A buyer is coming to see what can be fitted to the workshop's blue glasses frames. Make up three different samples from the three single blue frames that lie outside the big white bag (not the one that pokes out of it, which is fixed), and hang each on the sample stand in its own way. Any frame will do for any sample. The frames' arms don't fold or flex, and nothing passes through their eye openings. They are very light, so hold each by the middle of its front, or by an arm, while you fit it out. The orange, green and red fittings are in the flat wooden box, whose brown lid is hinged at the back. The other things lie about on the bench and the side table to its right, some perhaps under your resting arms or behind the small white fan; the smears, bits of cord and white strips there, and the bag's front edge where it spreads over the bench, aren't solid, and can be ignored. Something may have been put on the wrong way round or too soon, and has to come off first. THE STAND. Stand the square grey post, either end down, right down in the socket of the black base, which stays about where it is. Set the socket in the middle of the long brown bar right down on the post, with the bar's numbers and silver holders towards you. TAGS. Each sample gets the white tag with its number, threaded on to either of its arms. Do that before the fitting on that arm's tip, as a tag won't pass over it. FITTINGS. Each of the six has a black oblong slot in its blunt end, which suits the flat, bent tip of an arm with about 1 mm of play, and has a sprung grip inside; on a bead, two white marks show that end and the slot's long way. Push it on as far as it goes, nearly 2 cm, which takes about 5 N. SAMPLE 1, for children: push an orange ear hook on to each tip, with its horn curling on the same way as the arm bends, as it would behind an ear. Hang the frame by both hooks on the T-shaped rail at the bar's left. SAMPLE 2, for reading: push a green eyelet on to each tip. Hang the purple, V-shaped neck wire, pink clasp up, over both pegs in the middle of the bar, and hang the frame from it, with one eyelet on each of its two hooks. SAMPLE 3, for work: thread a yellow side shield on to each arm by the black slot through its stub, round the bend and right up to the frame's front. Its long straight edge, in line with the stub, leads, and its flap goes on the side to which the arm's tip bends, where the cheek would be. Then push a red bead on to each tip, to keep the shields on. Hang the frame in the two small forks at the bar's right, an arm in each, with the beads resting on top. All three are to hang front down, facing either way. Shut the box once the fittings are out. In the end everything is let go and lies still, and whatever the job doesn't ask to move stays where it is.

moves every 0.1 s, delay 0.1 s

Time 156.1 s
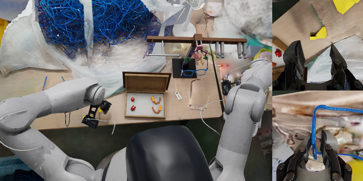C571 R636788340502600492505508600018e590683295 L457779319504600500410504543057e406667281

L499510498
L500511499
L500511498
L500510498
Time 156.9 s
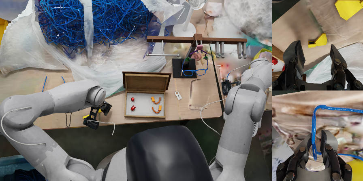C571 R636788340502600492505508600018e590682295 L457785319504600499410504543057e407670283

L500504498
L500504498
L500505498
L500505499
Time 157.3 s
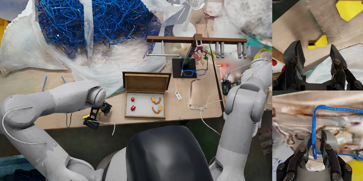C571 R636788340502600492505508600018e590682295 L457786319504600499410504543057e407670284

L499504499
L500503499
L500502498
L500502498
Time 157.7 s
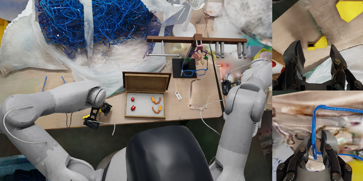C571 R636788340502600492505508600018e590682295 L457787319504600499410504543057e407671284

L500501499
L500501499
L500502498
L500502498
L500501498
L500501498
L500501498
L500501498
L500501498
hold
L500501499500500500460
L500500499500500500460
L500499500500500500460
L500499500500500500460
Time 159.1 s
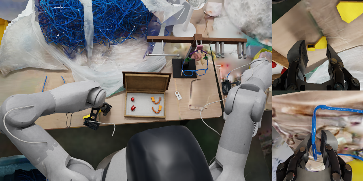C571 R636788340502600492505508600018e590682295 L457787318504600499410504543041e407671284

L500499500500500499460
L500500500500500499460
hold
hold
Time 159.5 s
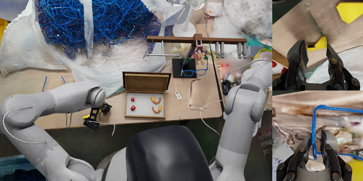C571 R636788340502600492505508600018e590682295 L457787318505600499410505543041e407671284

hold
R500477500 L500476501
R500454500 L500453501
R504442498503498500490 L506440506500497498490
R506444490504496500490 L511440506498494496490
R509446482504495500490 L514441508496492493490
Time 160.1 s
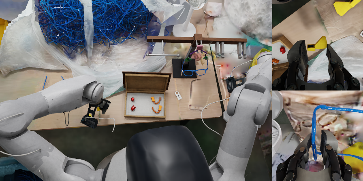C571 R636773339501600492503508600018e588674292 L457773317505600496409506541041e404665278

R509447479505493500490 L516442509494490492490
R503447480508491500490 L518443510493488491490
R495446484511489500490 L520444510493487491490e499497496
R484447491513488500490e490459452 L520446510492487491490e500498498
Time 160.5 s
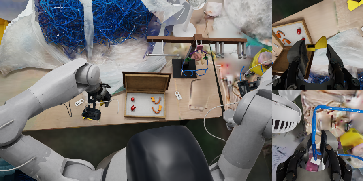C571 R639752331502600500491500600018e586657280 L463750318517597486406520526041e403660273

R477450496514488500490e489463449 L521447509492487490490
R466455504516487501490 L519451509492487491490
R462458507516488500490 L520453508491487491490
R457463510515489500490 L520455508491487491490
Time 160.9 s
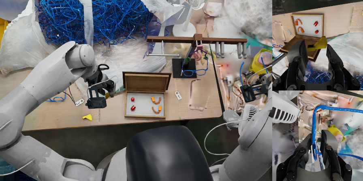C571 R631732329501598520473481594018e580642261 L472729320534591478407535503041e404659272

R454466512516490500490 L520457508491487491490
R458474511513492500490e486490464 L517465507493489492490
R464481508511494500490e493493469 L514472505495491494490
R465483509510494500490 L513475504494492494490
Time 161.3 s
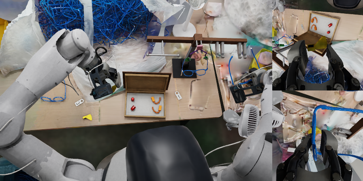C571 R612717334497591541460461583018e571636245 L480712323551582473414547479041e406657273

R477489506506496500490 L508483503497495496490
R477491506506497500490 L508485503497495497490e506491497
R471489508509496501490e500498478 L512482502494493495490e507490497
R464487508510495500490e502498474 L512479504494491495490
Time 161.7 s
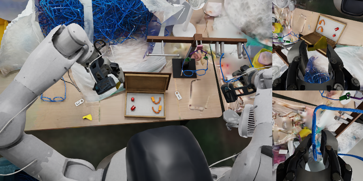C571 R602712336495586551455452576018e568635238 L485704323559575472420551468041e407656273

R475491505506497501490 L507487503497494497490
R474493505506496501490 L507487503497495497490
R469491507509496501490 L511483503494493495490
R463490507509496501490e502500480 L513481504494492494490e505492497
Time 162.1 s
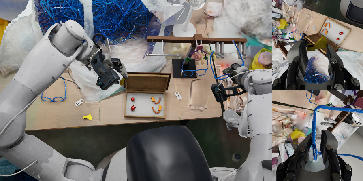C571 R593709339492581559453445569018e568635232 L488699324565571473426552458041e408655273

R477494504506497500490e508500486 L508489502496495496490e506490495
R474495504506496501490 L506490503497494497490
R468494505508497501490 L510486503495492495490
R462494505509496501490 L512484502494492495490
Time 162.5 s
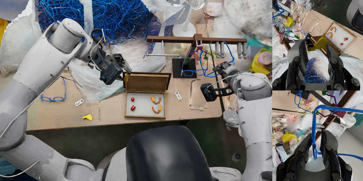C571 R580705341488572568450436559018e568635225 L492692326574562475436554445041e410652272

R475497503506497500490e508501490 L508490501497496497490e506491495
R475498502506498501490e512500491 L508491501497496496490e508488494
R466497504508497502490 L511490502494492496490
R460498503509496501490 L512489503494491495490
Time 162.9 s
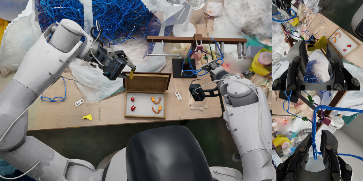C571 R568703343485564575449430550018e569635221 L497688327581555478446554435041e411650270

R474500501505497500490 L507492500496496497490
R475503501505497501490e506500499 L506493500496496497490e509488493
R468502503508498502490e507499502 L511491503495493495490e512485491
R460506501508496502490 L511493503494491496490
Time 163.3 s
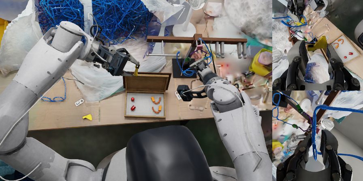C571 R559702344482557580448425541018e568635220 L500684328586548481455552428041e412648269

R473505500505497501490 L507496501496495497490
R476509501504498501490 L507497500496496497466
R469510503507498502490 L511494502495493495486e510488493
R463515502507497501490e500498520 L513495501494492495500e513486491
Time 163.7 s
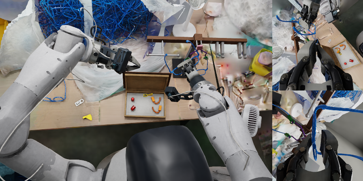C571 R545704345478546586450419530018e567635222 L505681329591540487468548419000e414645267

R500500500500500500490 L500500500500500500500
R500500500500500500490 L500500500500500500500
R498494505504502501490 L504495503498497498500
R493505499 L502500499
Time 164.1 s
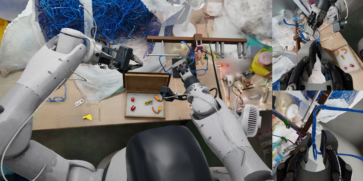C571 R541704346477541588450418526018e568635225 L506680330593536490473547416000e416643266

R499502499
Re494500499
Re494500499
hold
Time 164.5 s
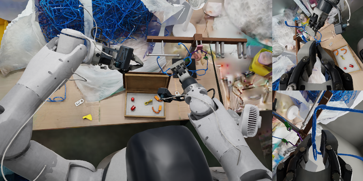C571 R540706346477542588449418526018e566635225 L507680330593536491473546416000e416642265

hold
hold
R512502498500494497490 L502510500497493500540
R525505496499487495490 L503519500494485500540
R535507495498487495490 L502526498493483501540
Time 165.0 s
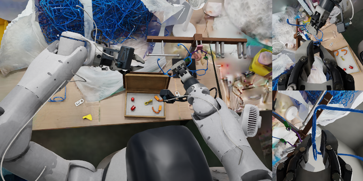C571 R542706345471543586444420521018e567635225 L508682330593536497480544412020e417641263

R536508496497488495490 L502526497493484501526
R535507496497487494490e528500509 L502526497492484501513
R535505497498487494490e530501510 L502525498492483501505
R534505498499487496490 L502525498493483501500e502494487
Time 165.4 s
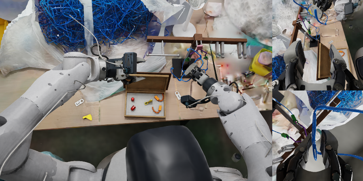C571 R555709342458549576433427511018e576635228 L509692331592536517504534406055e418637256

R534506497498487495490 L502526497493483502500e502496490
R522505499499494497490 L503524496492484501500
R509500503 L503524496493484501500
L502525497493484501500
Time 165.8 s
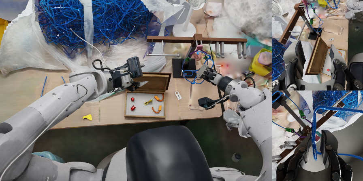C571 R565711341451553569428430502018e583636231 L510701331584540536528523407055e421635252

L503526496493484501500
L504525497493484501500
L505525496493484501500e509498507
L505525496493484501500e509500511
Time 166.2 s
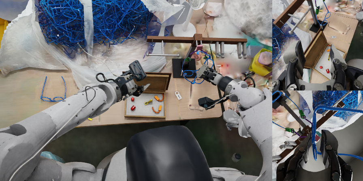C571 R565711341451553569428430502018e583636231 L510710331574544550549515414055e426632251

L505527495492485501500
L505527495492485501500
L505526496492484501500
L506526496492485501500
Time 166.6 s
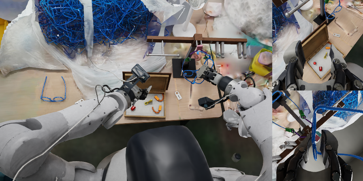C571 R565711341451553569428430502018e584636231 L511721331557551564572506431055e432632257

L507526496493485501500
L506525497493484500500e517509527
L507525496492485500500e516512529
L507525497492485500500
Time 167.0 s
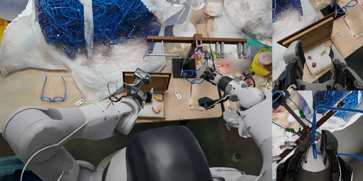C571 R565711341451553569428430502018e584636231 L512731331539559571587500451055e440634266

L507524498493485500500
L507524498493484500500
L506525498492484501500
L507524498493484501500
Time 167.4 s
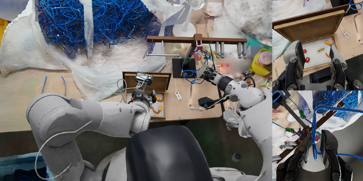C571 R565711341451553569428430502018e584636231 L513741331521567571597496475055e450638275

L506523499493484500500
L506524499493484500500
L505524500493483500500
L506524499493484500500
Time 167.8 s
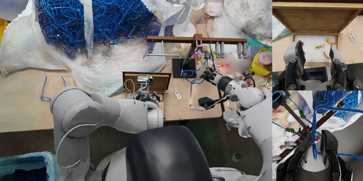C571 R565711341451553569428430502018e584636231 L514751330503575567600495501055e461644281

L505524500493484500500
L504515500496491500500
L503513501497492501500
L501515500495489501500
